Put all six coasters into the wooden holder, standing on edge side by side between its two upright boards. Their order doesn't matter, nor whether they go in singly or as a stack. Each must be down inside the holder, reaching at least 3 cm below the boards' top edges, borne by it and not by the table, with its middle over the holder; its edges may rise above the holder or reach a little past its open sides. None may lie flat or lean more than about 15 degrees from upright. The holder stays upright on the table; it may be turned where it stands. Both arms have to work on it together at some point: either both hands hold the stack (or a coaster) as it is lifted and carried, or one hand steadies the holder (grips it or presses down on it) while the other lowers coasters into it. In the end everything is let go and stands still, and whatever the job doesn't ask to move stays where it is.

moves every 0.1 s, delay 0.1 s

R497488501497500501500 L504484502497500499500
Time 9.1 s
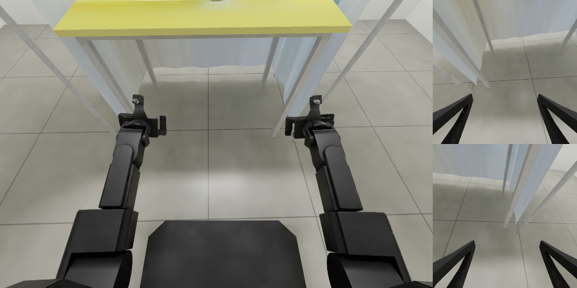C559 R580625351512555582599483497099e582602235 L439626353491555583599514502099e434603237

R493478501495499502500 L509468503495501499500
R489456506497498503500 L514441510497503498500
R489446507496498504500 L516430513497503497500
R488442507496498503500 L516427512497503497500
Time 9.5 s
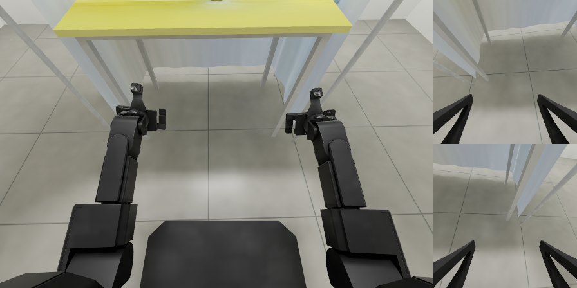C559 R576616350508565575599487501099e582602239 L442612354493564576599511500099e434602243

R489444506495499503500 L518432509496503497500
R486445506495498504500 L518434509496503498500
R485446506495497503500 L520435509495503497500
R484447506495497503500 L517434510496503497500
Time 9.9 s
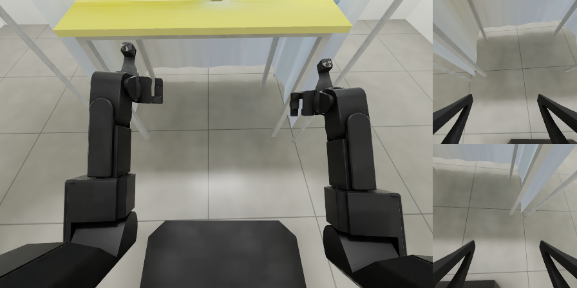C559 R572598351505576565599491504099e585597251 L447589356498575567600506497099e429594260

R482448505494498504500 L514435510496503497500
R484449505494498504500 L511439512495503498500
R492450505494497500500e628376563 L489445509490503511500e381353561
R508453502491498491500e601363561 L488441513490502509500e431360551
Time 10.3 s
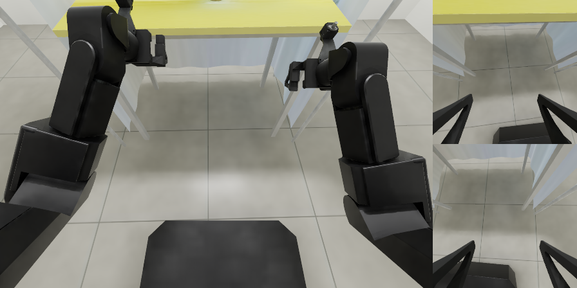C559 R565580352494583556600503506099e601577269 L453567360508581559600495493099e410567280

R497452502489498494500e550377554 L496439517492502507500
R488452507492497496500 L497445521493501505500
R487457509491499498500 L496452522492500503500
R488460511490502499500e492420529 L490451526493499505500
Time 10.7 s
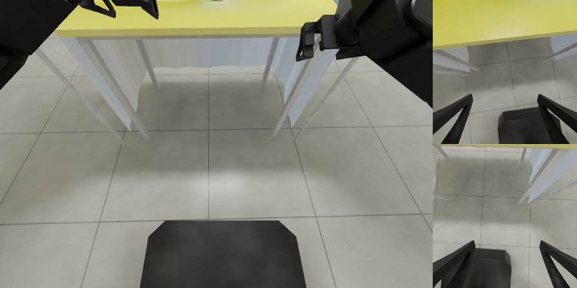C559 R561563352495591540600502508099e620534287 L455544367508588547599498488099e399524294

R492455516492504497500 L491446528493499503500
R492454517492504497500 L492447529493499503500
R487458516490503499500 L495450529493499503500
R488456517491503498500 L493450529493498503500
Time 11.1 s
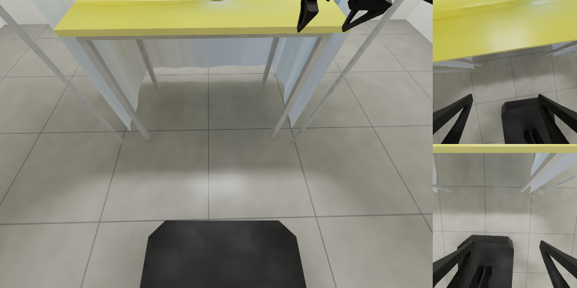C559 R557546356498597526600501504099e614506295 L454522376507593537599498485099e406496298

R490455518491504498500e466429507 L491448529493498503500
R496471514496504498500 L491467520497497502500
R502486511501503497500 L489487511501495503500
R500503502 L494507501
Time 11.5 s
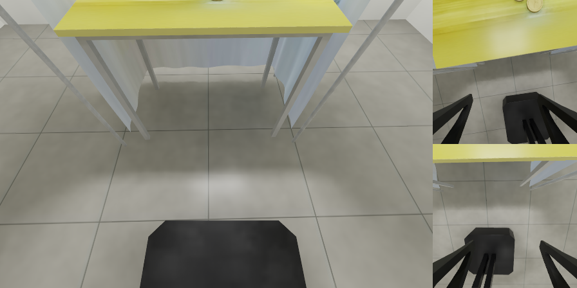C559 R554534361500598519600500501099e606487297 L453507383506594532599499486099e417478299

R500504501 L496508501
R499504500 L496505501
R499504500 L496505501
R499504500 L497505500
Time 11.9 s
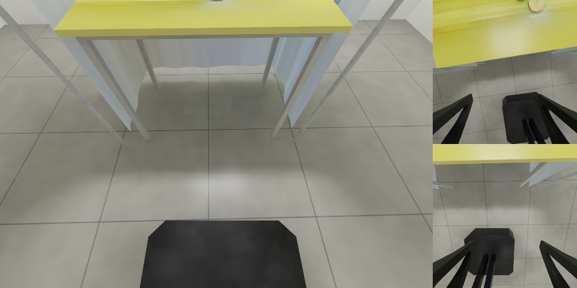C559 R555534361500598518600500501099e606487297 L453509384505595531599499487099e417478299

R500502500 L498503500
hold
hold
hold
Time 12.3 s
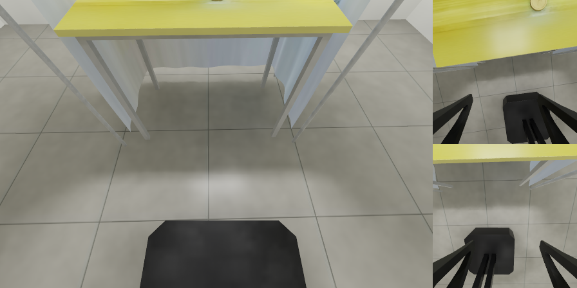C559 R555535361500598518600500500099e606487298 L452509384505595531599499487099e416479299

B505501499
B510502500
B515502500
B518503500
B520504500
B520504501
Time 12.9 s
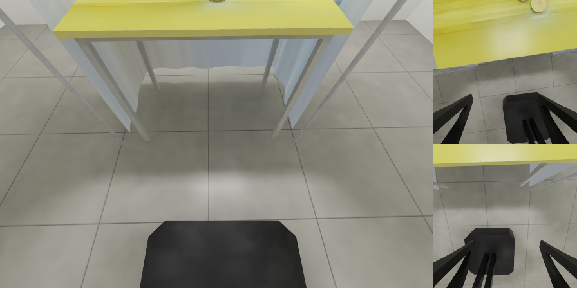C560 R551539358500598518600500501099e602491295 L448513381505595531599499487099e413483296

B520504501
B520504501
B520504501
B520504500
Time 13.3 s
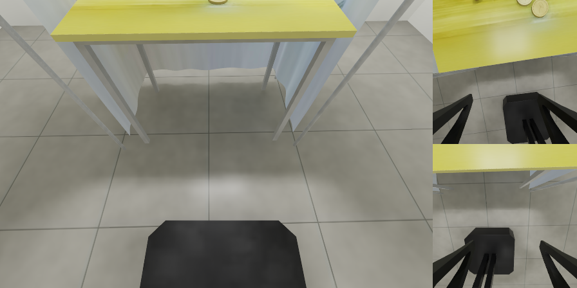C560 R554538358500598518600500500099e605491295 L452513382505595531599499486099e415482298

B521504500
B521504501
B521504501
B520504500
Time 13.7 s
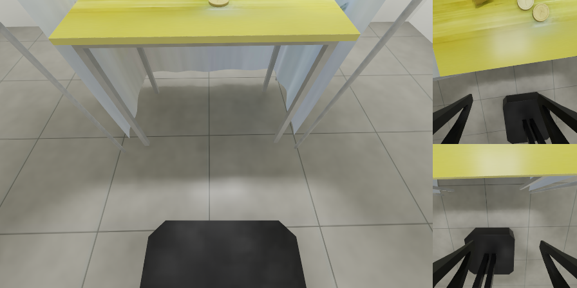C560 R558540361500598518600500502099e610493298 L455515382504595531599499488099e420484297

B520504500
B520504501
B520504501
B520504501
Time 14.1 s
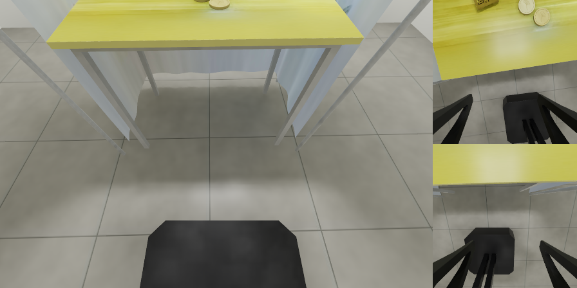C561 R553536358500598518600500501099e604489295 L450511381505595531599499487099e415480296

B520504501
B520504500
B520504500
B521504501
